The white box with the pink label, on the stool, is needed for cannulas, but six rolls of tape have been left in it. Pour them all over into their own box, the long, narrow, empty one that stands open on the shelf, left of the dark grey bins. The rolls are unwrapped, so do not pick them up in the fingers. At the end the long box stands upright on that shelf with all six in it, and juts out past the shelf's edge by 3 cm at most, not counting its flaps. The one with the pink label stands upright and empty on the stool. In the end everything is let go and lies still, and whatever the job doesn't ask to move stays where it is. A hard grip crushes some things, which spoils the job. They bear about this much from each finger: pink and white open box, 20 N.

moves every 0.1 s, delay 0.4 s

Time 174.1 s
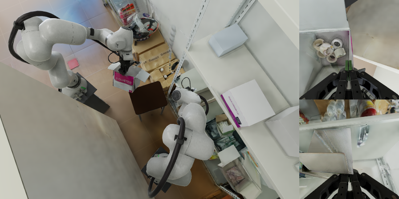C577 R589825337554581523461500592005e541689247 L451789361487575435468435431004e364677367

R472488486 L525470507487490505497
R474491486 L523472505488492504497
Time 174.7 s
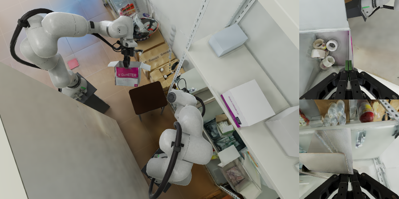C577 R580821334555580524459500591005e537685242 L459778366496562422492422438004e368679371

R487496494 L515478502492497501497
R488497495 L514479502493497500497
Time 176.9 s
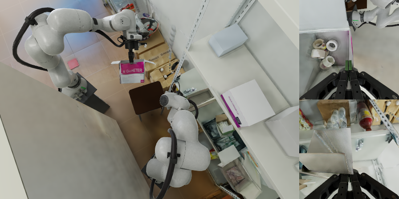C577 R569819328554581523462499592005e533682236 L468768369504549413505413451004e373681375

R490498498
R480497495501499501495
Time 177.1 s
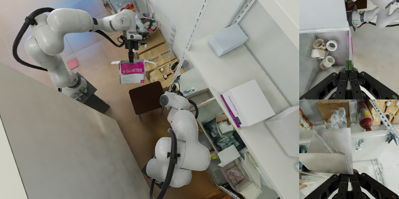C577 R569819328554581523461500592005e533682236 L468768369504549413505413451004e373681375

R467495491
R458494486502499502495
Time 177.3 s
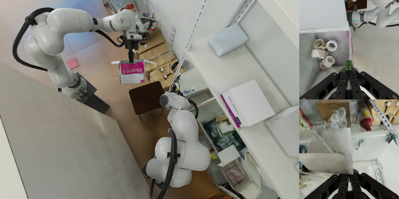C577 R569819328554581523461500592005e533682236 L468768369504549413505413451004e373681375

R454492482
R453491479503500501495 L505497497
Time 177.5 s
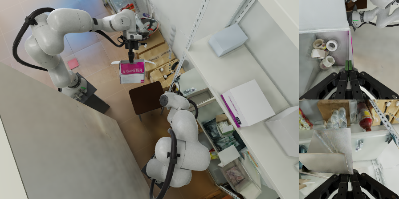C577 R568819328554581523461500592005e533682235 L468768369504549413505413451004e373681375

R453491478504501500495 L510494494499500501497
R453491478505501501495 L516490492498499501497
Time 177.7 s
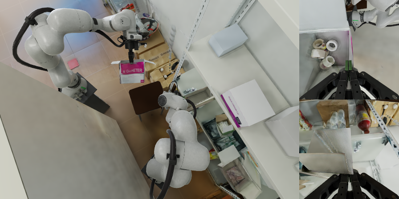C577 R562818328552582525459499591005e531681234 L468768369504549413505413451004e373681375

R467492482504502500495 L515492494
R467492482504502500495 L522489490497498502497
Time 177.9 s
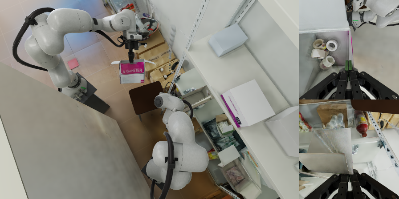C577 R556818326551582525458498591005e530680232 L468768369504549413505413451004e373681375

R466492482504503501495 L529486486496497503497
R459492481504502501495 L536483481495497504497
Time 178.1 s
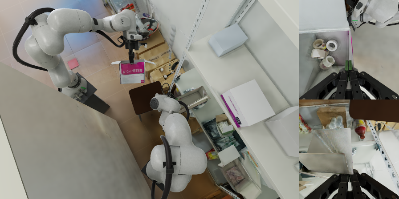C577 R549817324550582527456497590005e528679230 L469768368504549413504413451004e374681375

R467493484504502501495 L530487484497498504497
R466493484504502500495 L532488482496497504497
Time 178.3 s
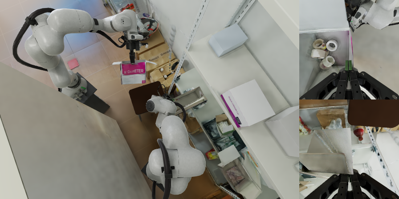C577 R543816322550582528456496590005e526678227 L471766367504548413503412452004e374681375

R465493483504502501495 L534488480496496503497
R459492482505502501495 L539487476495495503497
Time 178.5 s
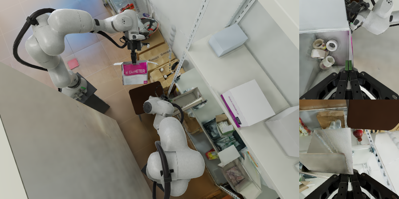C577 R538815321549582529456495589005e525678225 L475764365506546412504411454004e375682375

R468493485504502501495 L533491481497496503497
R467492485505502500495 L534493479497496503497
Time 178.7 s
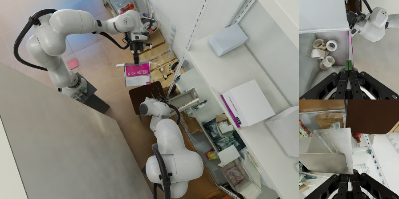C577 R532815319549582530455494589005e524677223 L479761362506545411505411456004e376682375

R466492484505502501495 L536493477496495503497
R460492483505502501495 L540492473495494502497
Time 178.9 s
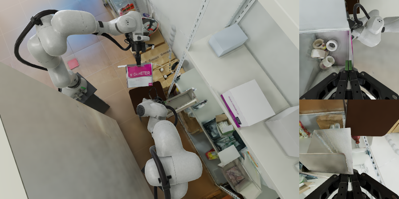C577 R525814317548582531455493589005e522677221 L484758358508541409506409459004e378683375

R468494486504502501495 L533495478496495502497
R467493486504502501495 L533496476496495502497
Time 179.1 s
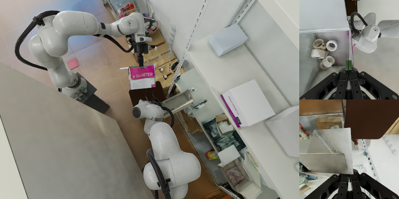C577 R521813315547582532454492588005e521677219 L487757355509540409506408460004e379683375

R466493485504502501495 L534496473496494502497
R460492484505502501495 L538496469495493502497
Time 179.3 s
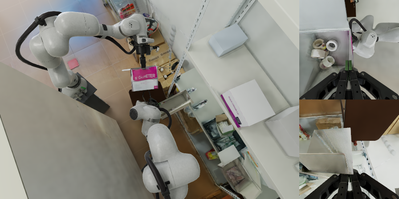C577 R516812314547582533454491588005e520677218 L491755352511538408507407463004e381684375

R468493487505502501495 L531498475497494502497
R467492489505502501495 L530499472496494501497
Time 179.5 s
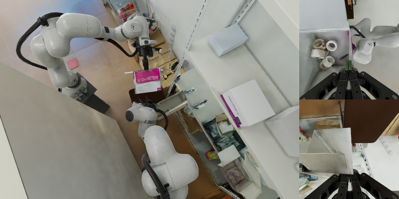C577 R510812312546582534453490588005e519676216 L495753348512535407507406466004e382685375

R466492490505502501495 L531499470496493501497
R461492489505502501495 L535499466495492501497
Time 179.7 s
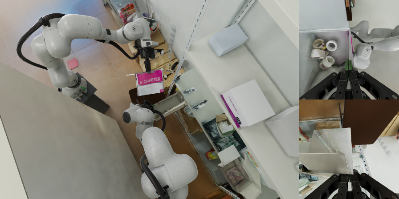C577 R503811310545582535453489587005e518676215 L501752343516532407508405469004e384685374

R467493492504502501495 L528501472496494501497
R472493494504502501495 L528502470496494501497
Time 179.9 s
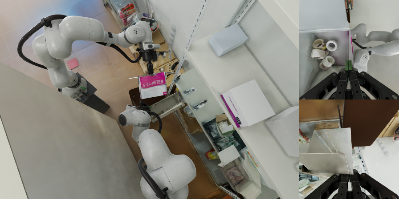C577 R499810308545582536452487587005e517676214 L503751339517530406508405471004e385686373

R477494496503503501495 L529503469496493500497
R478495497503503501495 L532502464495492499497
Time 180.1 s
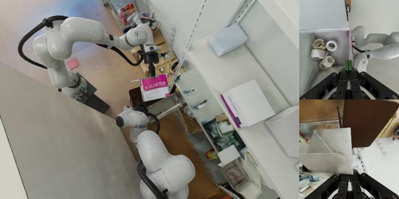C577 R493810306544581538452486587005e516676213 L508750334521527406508404474004e386686372

R482496498503503501495 L526503471497494500497
R487498499503503501495 L524506468497494498497
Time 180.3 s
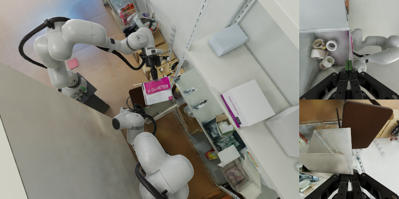C577 R489809304544581539451485586005e516676212 L511750329523525406508403477004e387687371

R492500500502503501495 L524508466497493497497
R495500501502503501495 L526509461497492496497
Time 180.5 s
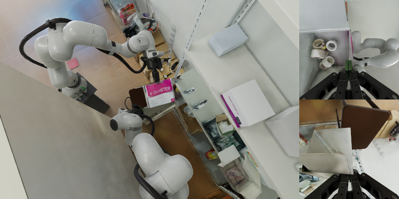C577 R487808304544581539451485586005e515676212 L514750326526523406508403479004e388687371

R496500501502503501495 L519510469498494498497
R496500501502503501495 L516514467498493497497
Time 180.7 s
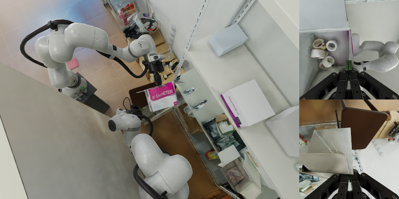C577 R484808303544581540451484586005e515676212 L517750320529520406508402481004e389688369

R496501501 L514517466498492496497
R496501501 L514521461498491495497
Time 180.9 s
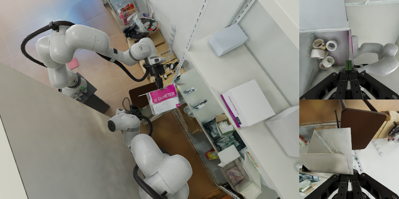C577 R484807303543581540451484586005e515676212 L520750316532518407507402484004e390688368

R498502501 L509528458497491494497
R500502502 L506533458496490493497
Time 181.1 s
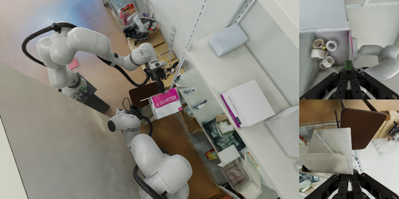C577 R484807303544581540452483586005e515676212 L522750310535515407506401486004e392689367

R501501502 L503530470497492495497
R501500502 L499530484494494494497
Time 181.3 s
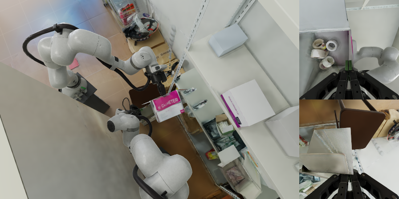C577 R483807303544580540453482587005e515676212 L525751305539512409504401488004e393690366

L496529496491496493497
L493525508488498492497
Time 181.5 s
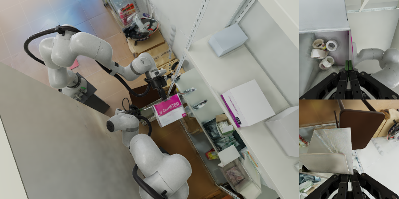C577 R483807303544580540454482587005e515676212 L526754298543508410500400491004e395691364

L490523515486500492497
L489518519485501492497
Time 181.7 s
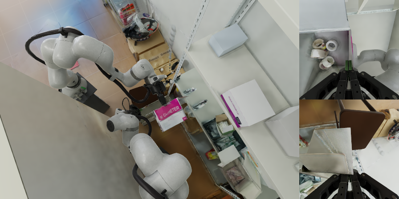C577 R483808303544581540454482587005e515676213 L526758293546504412497400494004e397692363

L488514519485501492497
L488511517486501492497
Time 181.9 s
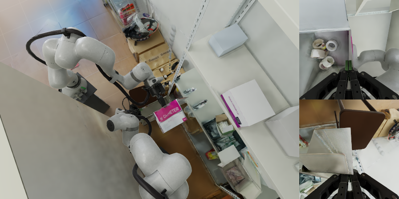C577 R483808303544581540454482587005e515676213 L526761292548498412494400499004e399694364

L488509514486501493497
L488508512486501493497
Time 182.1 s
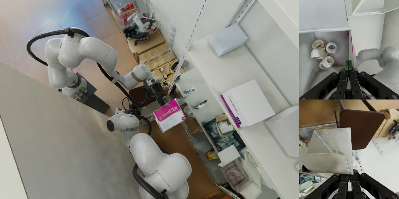C577 R483808303544581540454482587005e515676213 L525764294548490413490401506004e401696366

L488507512486501493497
L488507512486501493497
